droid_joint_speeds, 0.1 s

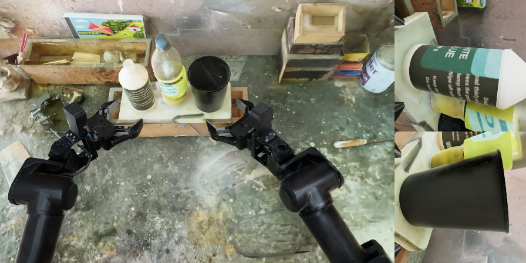R joints -11 -22 25 -108 -29 31 8, 536 -29 126, 73 65 -24, 64 -76 -10, 100. L joints -3 31 -1 -105 29 30 -34, 536 213 127, 72 -65 -24, -65 -76 11, 91. Camera 149 -1 891, 39 4 -92, 1 -100 -4

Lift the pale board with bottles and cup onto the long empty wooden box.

[0.20, -0.24, -0.19, -0.37, -0.14, 0.09, 0.02, 0.13, 0.22, 0.17, 0.27, -0.23, 0.15, 0.08, -0.08, 0.13]
